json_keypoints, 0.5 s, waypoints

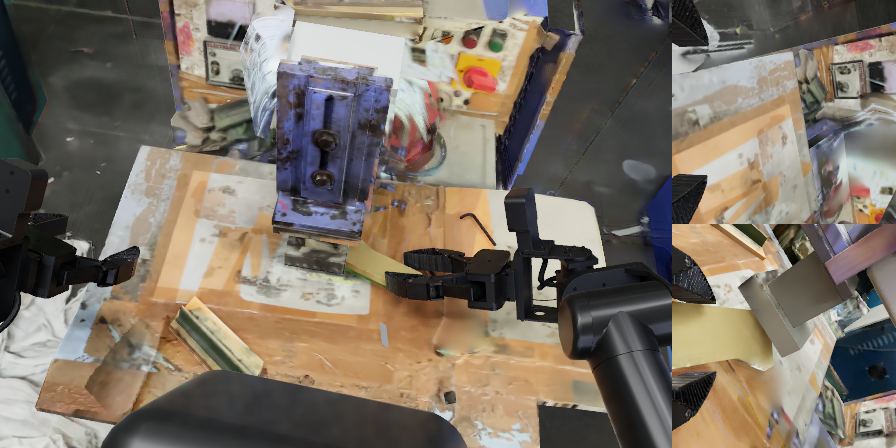R 542 -81 36, 20 88 -42, 84 -38 -39, 61. L 476 324 95, 76 -24 -60, -28 -96 2, 105. Camera -6 -10 841, 60 3 -80, 15 -99 7
{"right": {"points": [517.4, -186.9, 86.8, 507.5, -65.4, 52.1, 576.0, -96.1, 20.6]}, "left": {"points": [384.1, 352.0, 167.9, 458.1, 263.6, 97.0, 492.9, 383.8, 93.9]}}

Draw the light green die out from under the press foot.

{"right": {"points": [503.9, -242.6, 131.6, 500.6, -123.8, 94.3, 556.6, -149.0, 68.5]}}
